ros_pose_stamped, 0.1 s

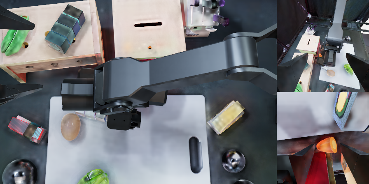R 89 -2 19, 41 1 -91, 14 99 7, 58. L 41 114 318, 12 -78 -61, -99 -16 1, 86. Camera -119 -21 700, 26 -2 -97, -5 -100 1
right_pose: {position: {x: 0.0891, y: -0.0019, z: 0.0195}, orientation: {x: 0.074, y: 0.975, z: 0.020, w: 0.207}}
right_gripper: {position: 0.0578}
left_pose: {position: {x: 0.0408, y: 0.1137, z: 0.3176}, orientation: {x: 0.684, y: -0.580, z: 0.333, w: 0.290}}
left_gripper: {position: 0.0858}

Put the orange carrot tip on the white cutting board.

right_gripper: {position: 0.0568}
left_pose: {position: {x: 0.0408, y: 0.1138, z: 0.3175}, orientation: {x: 0.685, y: -0.580, z: 0.332, w: 0.290}}
